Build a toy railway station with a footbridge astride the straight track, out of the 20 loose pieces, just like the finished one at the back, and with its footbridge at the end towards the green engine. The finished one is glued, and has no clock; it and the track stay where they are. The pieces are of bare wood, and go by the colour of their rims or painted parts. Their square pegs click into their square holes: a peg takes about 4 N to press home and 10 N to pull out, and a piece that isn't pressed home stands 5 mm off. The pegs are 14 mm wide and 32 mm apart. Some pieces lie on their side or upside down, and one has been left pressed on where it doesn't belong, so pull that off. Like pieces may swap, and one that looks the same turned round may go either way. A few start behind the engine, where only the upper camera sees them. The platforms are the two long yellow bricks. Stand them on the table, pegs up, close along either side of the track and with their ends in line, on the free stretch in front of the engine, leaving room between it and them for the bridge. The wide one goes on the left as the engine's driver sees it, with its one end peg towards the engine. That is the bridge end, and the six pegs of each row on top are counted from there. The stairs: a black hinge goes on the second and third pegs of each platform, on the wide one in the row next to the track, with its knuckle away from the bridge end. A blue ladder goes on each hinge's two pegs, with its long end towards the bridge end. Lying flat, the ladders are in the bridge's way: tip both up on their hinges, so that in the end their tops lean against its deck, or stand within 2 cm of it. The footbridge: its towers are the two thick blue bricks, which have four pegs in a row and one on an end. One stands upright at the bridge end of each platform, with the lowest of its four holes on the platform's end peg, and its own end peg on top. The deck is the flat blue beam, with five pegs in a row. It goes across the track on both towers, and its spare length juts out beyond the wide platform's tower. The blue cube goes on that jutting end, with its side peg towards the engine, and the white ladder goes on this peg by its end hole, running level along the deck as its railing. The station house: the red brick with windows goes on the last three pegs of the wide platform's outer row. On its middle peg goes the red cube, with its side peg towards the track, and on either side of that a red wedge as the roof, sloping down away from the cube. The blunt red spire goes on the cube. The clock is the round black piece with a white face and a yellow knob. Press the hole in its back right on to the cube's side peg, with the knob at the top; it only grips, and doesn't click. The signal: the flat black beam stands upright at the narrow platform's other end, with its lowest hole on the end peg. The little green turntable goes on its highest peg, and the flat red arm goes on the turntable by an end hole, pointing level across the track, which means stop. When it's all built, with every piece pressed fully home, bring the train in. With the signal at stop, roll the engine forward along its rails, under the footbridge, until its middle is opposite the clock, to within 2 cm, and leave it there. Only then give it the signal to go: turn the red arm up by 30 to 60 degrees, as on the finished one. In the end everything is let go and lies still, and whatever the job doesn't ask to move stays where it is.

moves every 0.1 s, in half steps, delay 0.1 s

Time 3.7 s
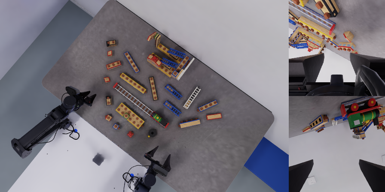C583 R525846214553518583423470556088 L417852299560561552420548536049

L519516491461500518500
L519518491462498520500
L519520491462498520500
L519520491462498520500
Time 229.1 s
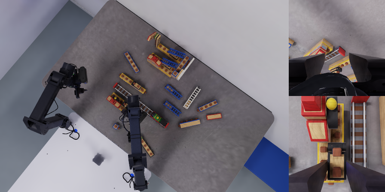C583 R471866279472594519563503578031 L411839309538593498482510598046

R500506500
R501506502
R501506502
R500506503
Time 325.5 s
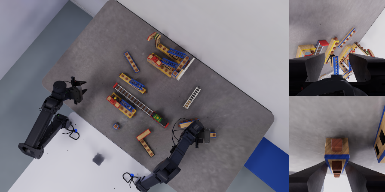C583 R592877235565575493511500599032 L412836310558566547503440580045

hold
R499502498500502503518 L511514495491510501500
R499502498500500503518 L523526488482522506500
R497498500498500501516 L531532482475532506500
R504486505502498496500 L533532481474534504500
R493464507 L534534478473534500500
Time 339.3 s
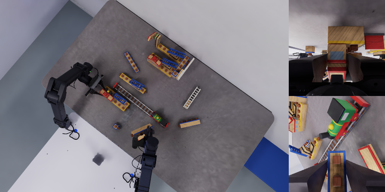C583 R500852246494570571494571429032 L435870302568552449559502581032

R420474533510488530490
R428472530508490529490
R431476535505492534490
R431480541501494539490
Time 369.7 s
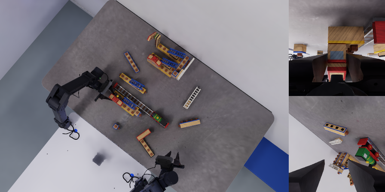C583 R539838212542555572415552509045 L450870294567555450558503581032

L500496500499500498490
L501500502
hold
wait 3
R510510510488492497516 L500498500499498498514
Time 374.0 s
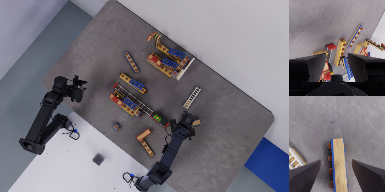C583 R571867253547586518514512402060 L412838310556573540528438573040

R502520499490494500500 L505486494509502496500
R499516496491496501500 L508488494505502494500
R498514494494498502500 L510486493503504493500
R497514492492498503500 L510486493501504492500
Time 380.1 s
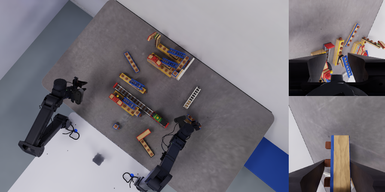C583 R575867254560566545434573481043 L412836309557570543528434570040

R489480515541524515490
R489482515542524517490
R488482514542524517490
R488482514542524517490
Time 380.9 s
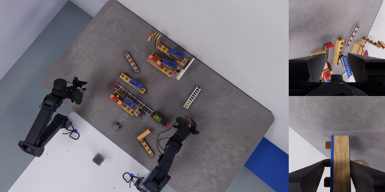C583 R571866255563559551423556530043 L412836309557570543528434570040

R488486514541522519490
R489486513540522521490
R488486511540522521490
R490486510540522521490
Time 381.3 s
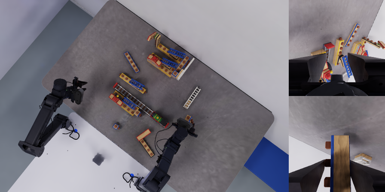C583 R569866255563556554423538551043 L412836309557570543528434570040

R488486511540522521490
R488486511540520521490
R488492511540520521490
R490496510538520522490
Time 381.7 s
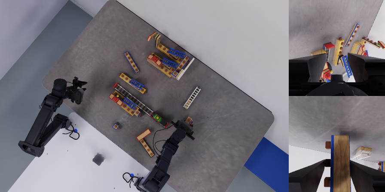C583 R567867254563554556427517566043 L412836309557570543528434570040

R494500512528512514490
R497502510517506507490
R500502510511502502490
R500502510507502500490
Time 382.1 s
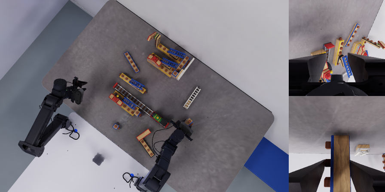C583 R566869255563552558431502573043 L412836309557570543528434570040

R500504510507502500490
R499506506506502501490
R498504504
R497504502
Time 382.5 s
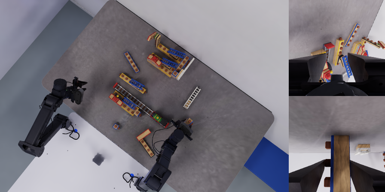C583 R567870256563550559432500573043 L412836309557570543528434570040

R497504502
R497504502
R497504502
R497504502
R496504501
R496504501
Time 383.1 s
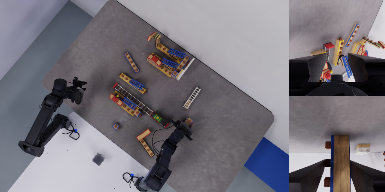C583 R567870256564550559433499574043 L412836309557570543528434570040

R497504500
R497504500
R497504500
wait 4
R498502501500498500518 L515510507488504504509
R498502501500498500518 L531518515475508506509
R499500498500500500516 L543528518465510510505
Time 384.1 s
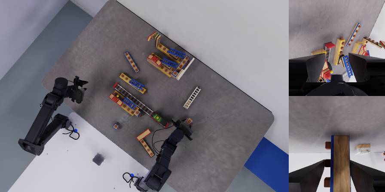C583 R566871256563551559432499573051 L414837310557573539530438572046

R507480500504504495500 L550532518463512510500
R500460490504504495500 L556536519463512510500
R490446480504502495500 L559538519463512510500
R495454486504502495500 L537524510476508508500
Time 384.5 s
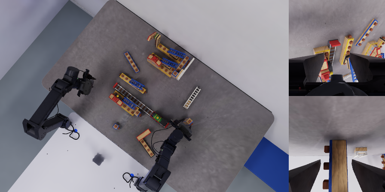C583 R564870254561553559432499573060 L424844316553583517539458582048

R496464488497496492500 L537524510477508506500
R493466483490488493500 L547528518474508509500
R494462485490486490500 L547534518474508509500
R498468487490482490489 L547534513476508508500
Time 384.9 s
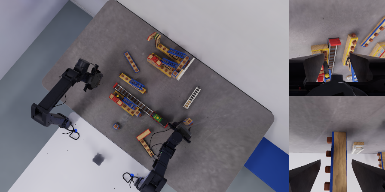C583 R562865251560554559429502570060 L433849320549587502546472584048

R499476488487478489489 L553534516476508508500
R500474490487476489494 L559538519474508509500
R499472491488476487500 L559538519476506508500
R500466493489476485500 L559538519479506508500
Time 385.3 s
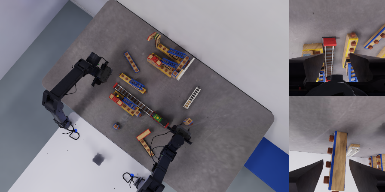C583 R560863248553559562420510559050 L444855325545589488551485585048

R500466493491474487500 L557540518480506507500
R501466492491472487500 L555544517482506506500
R499466491491472487500 L553546516484504505500
R500466493492474486500 L548544512485504503500
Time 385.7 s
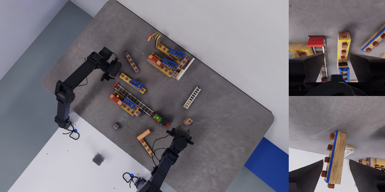C583 R558860246545562565412517545050 L456862331541589479554495584048

R497464490492468486500 L527528500490502503500
R495460486491462484500 L505514494494500502500
R493458483493458483500 L498506494
R491458484493456483500 L499504496
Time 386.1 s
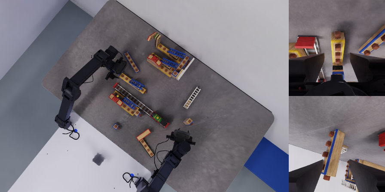C583 R556856243534565568406523525050 L461867332540588475555498583048

R490458483494456485500 L498504494
R487456482497456485500 L498504494
R486458481501454487500 L499504496
R486458481503454488500
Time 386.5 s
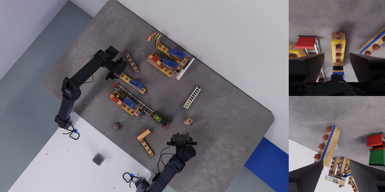C583 R553851239519567572404528499050 L461867332540588475555499584048

R485456479506454488500
R484456477510454490500
R482456476515454494500
R482456476519456496500
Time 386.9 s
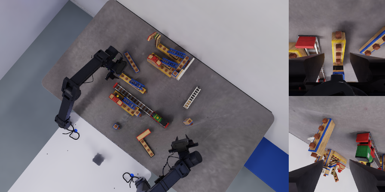C583 R550845234500564577408531474050 L461867332540588475555499584048

R488458479525462504500
R497462482528468512500
R510472490525478521500
R519476499524486527500
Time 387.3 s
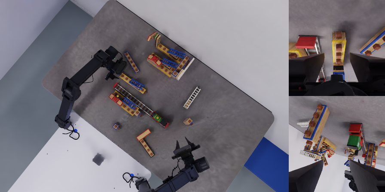C583 R549840230479553582413528460050 L461867331540588475555499584048

R529484506522492534500
R536488509519498536500
R551500515514498527500
R561506523512496516500
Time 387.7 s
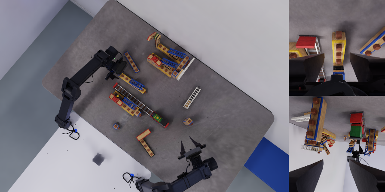C583 R556840231466538586410512459050 L461867331540588474555499584048

R558510522509494509500
R552520524502488496500
R548530529498484484500
R541534529495482479500
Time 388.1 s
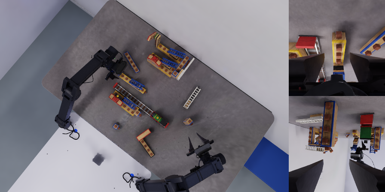C583 R567844236460534585411508455050 L461867331540588474555499584048

R522546531488482487500
R507554534484482495500
R499558536484482499500
R498540524487486499500
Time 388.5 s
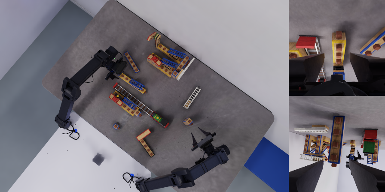C583 R571854243452542577418510444050 L461867331540588474555499584048

R496530515490490500500
R497526512493494500500
R493526515494494502500
R495522514496494501500
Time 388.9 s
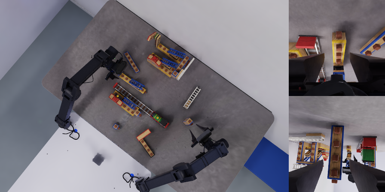C583 R570861247447546571421505438050 L461867331540588474555499584048

R497516510494496499500
R497512507
R499512506496498501500
R500512507
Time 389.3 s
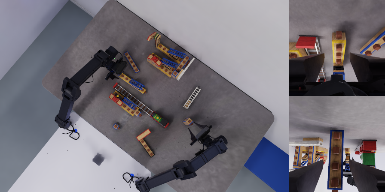C583 R569864249445548569423503436050 L461867331540588474555499584048

R499514506496496501500
R499510506
R498504501
hold
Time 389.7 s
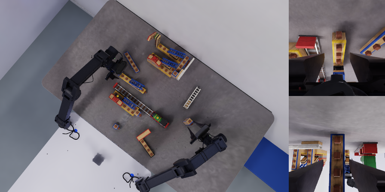C583 R568867251443548567424501435050 L461867331540588474555499584048

hold
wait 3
R496514508499498498500 L507516500
R489528515497496500500 L514530499497500500500
R484534519 L517536500
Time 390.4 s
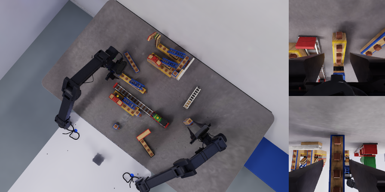C583 R568868251443549566425501434050 L461869331540588474555500583048

R483532517 L516528501
R494522512 L511514502
R497514510 L508512501
R494512509 L506514501
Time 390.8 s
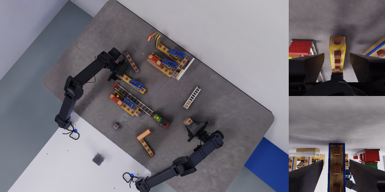C583 R565873254442550564426500433050 L464874331539588473555501583048

R493514510 L506516501
R494510512 L507514500
R494508512 L507514500
R494508512 L506514498
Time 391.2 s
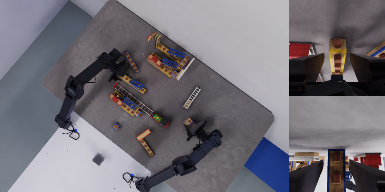C583 R564876255442550564426499433050 L464877330539588473555501583048

R497502510502498499460 L503508500502500499460
R499496506502498499460 L502502503502500499460
R500496503502500499465 L502500503502500499465
R500500503501500502470 L501500502500500500470
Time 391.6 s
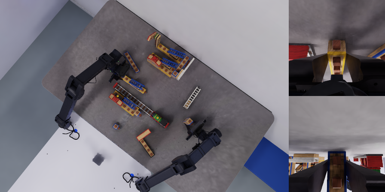C583 R563877256442550564426499433031 L465878330540588473555501583031

R500498503503500500470 L502500503500500500470
R500498503503500500470 L501500502502500499470
hold
hold
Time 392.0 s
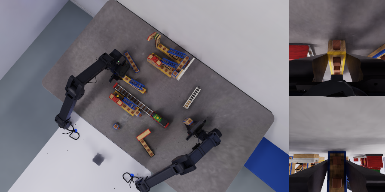C583 R563877256442550564426499433032 L465878330540588473555501583032

hold
hold
hold
hold
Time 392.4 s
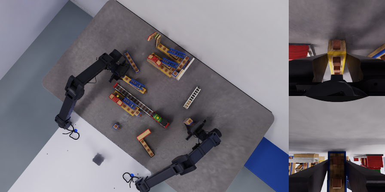C583 R563877256442550564426499433032 L465878330540588473555501583032

R497478502 L501494502
R495458504499500498490 L504488502
R480442520499498496490 L496490495
R467440534500496493490 L489492485
R463452537500496493490 L484492482
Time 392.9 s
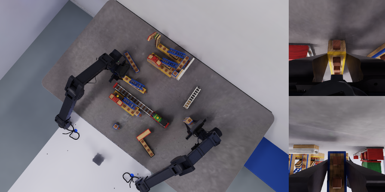C583 R561870258442550564427502432032 L465878330540588474555500584032

R463460537500496493490 L481492494
R465460537501498492490 L477492506
R462454543503496490490 L473492514
R476468528503498493490 L478492511
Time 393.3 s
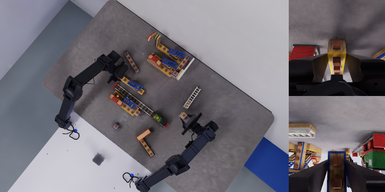C583 R553861266442552563430507429032 L462878328540588473555500584032

R474474529501500494490 L483492510
R469472532501500494490 L483492510
R457462546503498493490 L481492514
R467472534504498495490 L484492512
